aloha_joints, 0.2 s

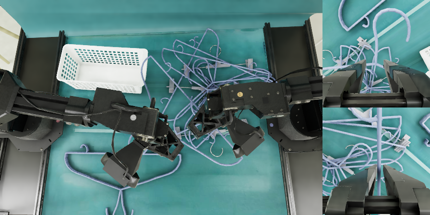R joints 4 -1 15 0 77 -126, -19 -125 184, 0 0 -100, -63 77 0, 3. L joints -10 17 -19 1 92 117, -75 31 236, 1 0 -100, 60 80 1, 23. Camera -144 5 799, 26 1 -97, 0 -100 -1
[-0.172, 0.291, -0.325, 0.012, 1.610, 2.042, 0.41, 0.071, -0.026, 0.261, -0.003, 1.338, -2.199, 0.05]

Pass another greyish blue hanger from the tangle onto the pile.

[-0.172, 0.291, -0.326, 0.012, 1.610, 2.042, 0.42, 0.071, -0.032, 0.261, -0.004, 1.338, -2.200, 0.00]
